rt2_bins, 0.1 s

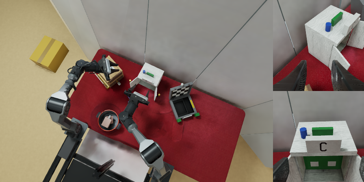R 392 6 229, 95 -4 -31, -4 -100 -1, 84. L 442 200 271, 54 -68 -50, -79 -61 -1, 29. Camera 99 -110 1290, 24 13 -96, 42 -91 -1

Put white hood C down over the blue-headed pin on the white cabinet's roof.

1 128 128 128 128 128 128 40 128 128 128 128 128 128 177
